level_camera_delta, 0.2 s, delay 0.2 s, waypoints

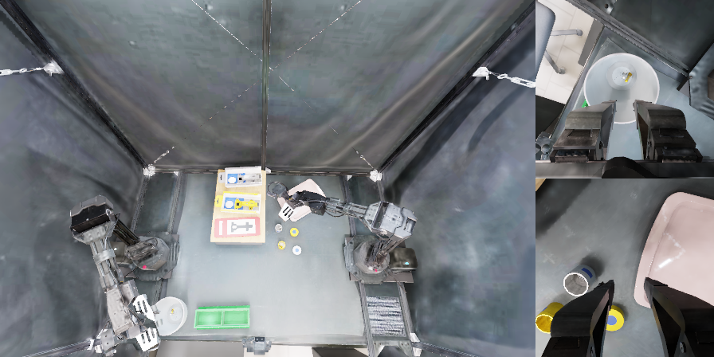R 117 1072 353, -21 97 6, 66 10 75, 27. L -349 962 -58, -1 100 2, -49 -2 87, 19. Camera 1135, 2 90 44, 100 -3 0

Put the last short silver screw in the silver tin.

R515500540490550494501 L501501500499500500501
